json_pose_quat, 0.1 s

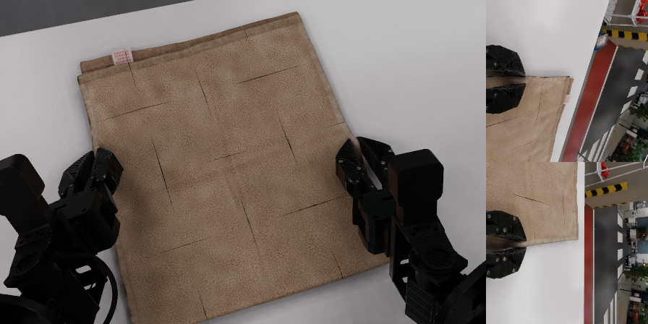R 509 -186 19, 89 0 -45, 0 -100 0, 10. L 565 145 21, 83 -18 -52, 1 -94 34, 9. Camera 153 44 837, 41 -9 -91, -22 -98 0
{"right": {"position": [0.509, -0.186, 0.019], "rotation": [0.000, 0.852, 0.003, 0.524], "gripper": 0.010}, "left": {"position": [0.565, 0.145, 0.021], "rotation": [0.150, 0.868, 0.089, 0.465], "gripper": 0.009}}

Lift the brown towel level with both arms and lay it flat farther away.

{"right": {"gripper": 0.000}, "left": {"gripper": 0.000}}
